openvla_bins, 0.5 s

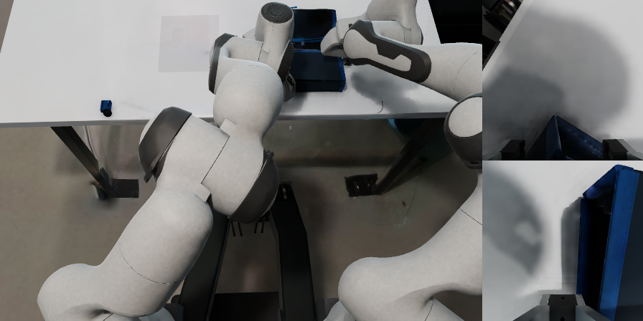R 308 -287 1177, -21 36 91, -98 -5 -20, 0. L 73 -225 1144, -2 34 94, -54 -79 28, 59. Camera 986, 0 -40 -91

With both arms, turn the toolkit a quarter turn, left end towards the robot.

128 128 129 128 128 127 0 129 128 128 128 128 127 197
